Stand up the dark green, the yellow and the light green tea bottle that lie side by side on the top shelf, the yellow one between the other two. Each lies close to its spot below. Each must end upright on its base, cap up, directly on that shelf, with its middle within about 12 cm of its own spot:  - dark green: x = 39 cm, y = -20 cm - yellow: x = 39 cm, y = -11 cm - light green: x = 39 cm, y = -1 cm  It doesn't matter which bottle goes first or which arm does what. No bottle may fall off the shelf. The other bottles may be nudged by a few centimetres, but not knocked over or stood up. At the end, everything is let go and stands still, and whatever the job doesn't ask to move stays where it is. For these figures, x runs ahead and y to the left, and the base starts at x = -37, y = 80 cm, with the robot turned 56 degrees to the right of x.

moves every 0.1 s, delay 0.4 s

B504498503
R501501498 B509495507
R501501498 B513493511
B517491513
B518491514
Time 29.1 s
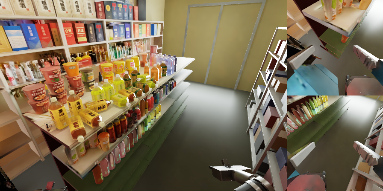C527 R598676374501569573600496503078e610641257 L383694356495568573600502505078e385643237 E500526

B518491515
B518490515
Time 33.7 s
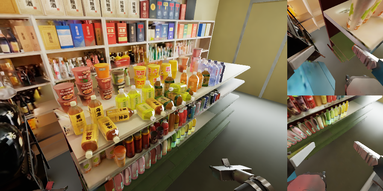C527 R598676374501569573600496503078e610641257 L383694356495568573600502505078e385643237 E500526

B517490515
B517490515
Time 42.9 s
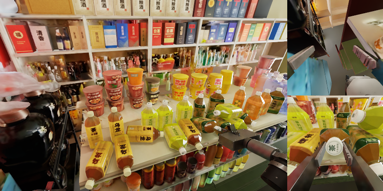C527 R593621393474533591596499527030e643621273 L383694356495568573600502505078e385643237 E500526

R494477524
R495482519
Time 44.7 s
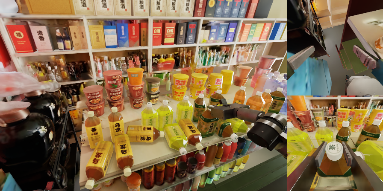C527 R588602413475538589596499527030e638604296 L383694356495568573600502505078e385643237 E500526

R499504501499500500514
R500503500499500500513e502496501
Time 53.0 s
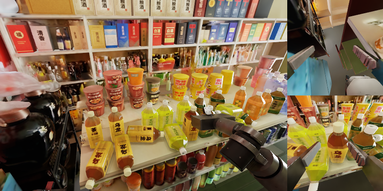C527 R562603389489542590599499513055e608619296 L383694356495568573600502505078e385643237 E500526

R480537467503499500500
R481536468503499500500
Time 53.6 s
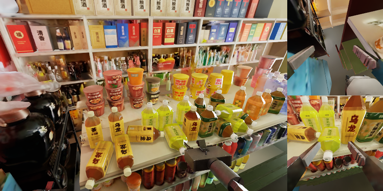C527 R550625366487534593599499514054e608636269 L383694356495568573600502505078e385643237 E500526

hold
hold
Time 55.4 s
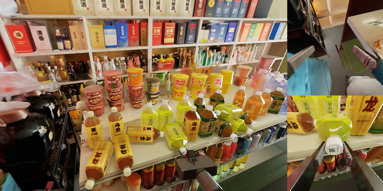C527 R545641372487532594599498514030e606638266 L383694356495568573600502505078e385643237 E500526

hold
R499488502
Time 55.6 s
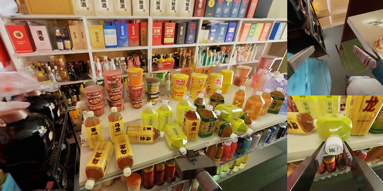C527 R545641372487532594599498514030e606638266 L383694356495568573600502505078e385643237 E500526

R499476504
R499464506
R499456508
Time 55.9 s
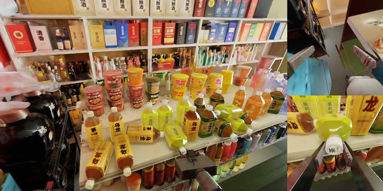C527 R545641372487532594599499514030e605638266 L383694356495568573600502505078e385643237 E500526

R498454513
R498454516
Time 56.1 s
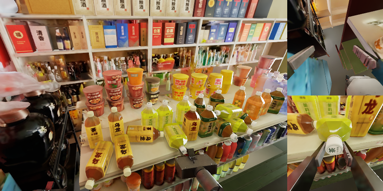C527 R545638373488533594599498513030e605637268 L383694356495568573600502505078e385643237 E500526

R497457521
R496461526
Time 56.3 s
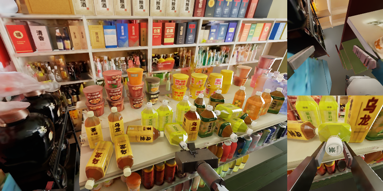C527 R545630374488533594599498513030e602636272 L383694356495568573600502505078e385643237 E500526

R496466529
R496471529
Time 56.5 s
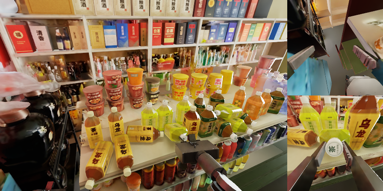C527 R544621377488533594599499513030e599633278 L383694356495568573600502505078e385643237 E500526

R497477524e502476526
R497482520e505479521
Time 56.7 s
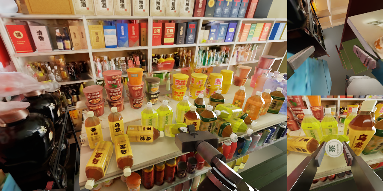C527 R543612382488533594599499513030e597628285 L383694356495568573600502505078e385643237 E500526

R499490511
R499496502
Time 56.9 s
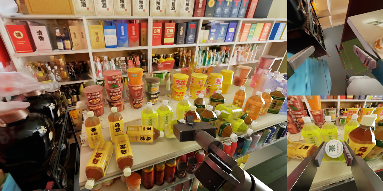C527 R542605388488533594599499513030e594623292 L383694356495568573600502505078e385643237 E500526

hold
hold
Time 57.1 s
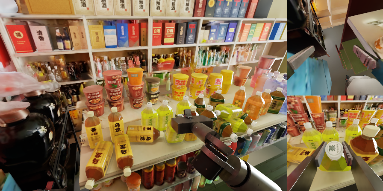C527 R541601393488533594599499513030e594619296 L383694356495568573600502505078e385643237 E500526

hold
hold
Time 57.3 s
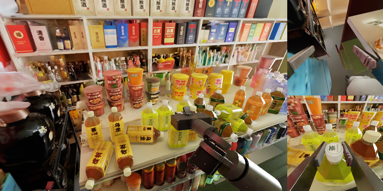C527 R541600395488533594599499514030e594617298 L383694356495568573600502505078e385643237 E500526

hold
R500501504
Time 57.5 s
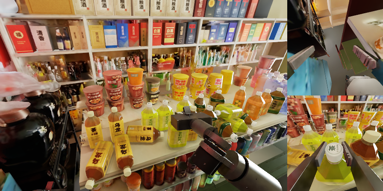C527 R541600395488533594599499514030e594617298 L383694356495568573600502505078e385643237 E500526

R500503507499500500490
R500504508
R499505509498500500490
R499505509e505492507
R499504508e506493506
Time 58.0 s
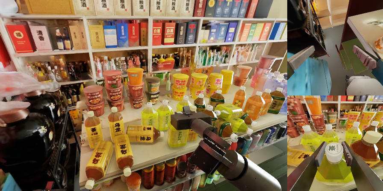C527 R541600396488533594599498513030e594616299 L383694356495568573600502505078e385643237 E500526

R500504505499500499490
R500504502
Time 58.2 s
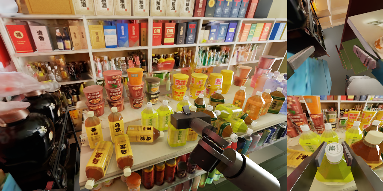C527 R541601398488534593599498513030e594616299 L383694356495568573600502505078e385643237 E500526

R500503501500500500514
R500503500500500500513
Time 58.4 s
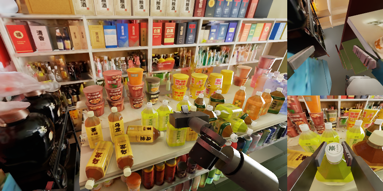C527 R540602400487535593599499514030e595614301 L383694356495568573600502505078e385643237 E500526

R501503500499500500507
R501502500
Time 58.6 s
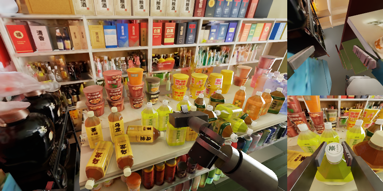C527 R540602401488535593599499514030e595613301 L383694356495568573600502505078e385643237 E500526

hold
hold
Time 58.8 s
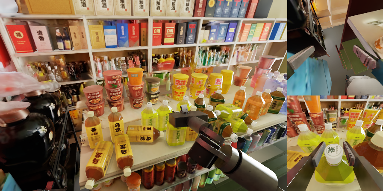C527 R540602401487534593599499514040e595613301 L383694356495568573600502505078e385643237 E500526

hold
R502498487500500500511
